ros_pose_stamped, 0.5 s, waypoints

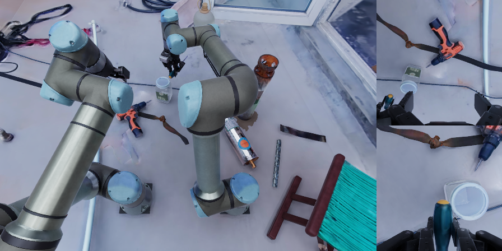R 618 70 218, 0 0 -100, 43 90 0, 27. L 373 287 408, 45 1 -89, 1 100 1, 87. Camera -186 2 964, 53 -2 -85, 0 -100 2
right_pose: {position: {x: 0.6178, y: 0.0702, z: 0.2180}, orientation: {x: 0.220, y: 0.975, z: 0.002, w: 0.001}}
right_gripper: {position: 0.0271}
left_pose: {position: {x: 0.3735, y: 0.2865, z: 0.4076}, orientation: {x: 0.005, y: 0.972, z: 0.004, w: 0.233}}
left_gripper: {position: 0.0875}

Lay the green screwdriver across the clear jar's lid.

right_pose: {position: {x: 0.6107, y: 0.1078, z: 0.2130}, orientation: {x: 0.221, y: 0.975, z: 0.003, w: 0.000}}
right_gripper: {position: 0.0000}
